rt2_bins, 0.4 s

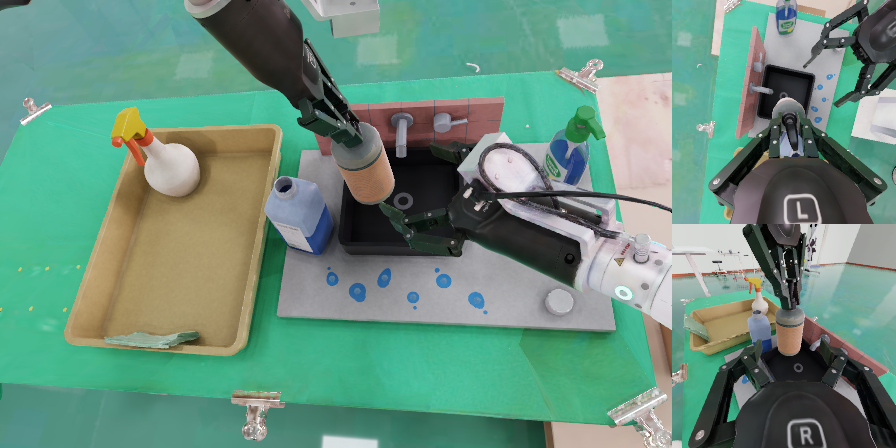R 454 40 201, 55 78 -30, 82 -57 4, 95. L 501 110 237, 5 -34 -94, -97 -23 3, 26. Camera 142 -2 700, 43 22 -88, 11 -98 -19

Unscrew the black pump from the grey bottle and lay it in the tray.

0 128 128 128 128 128 128 1 128 128 128 128 128 128 255
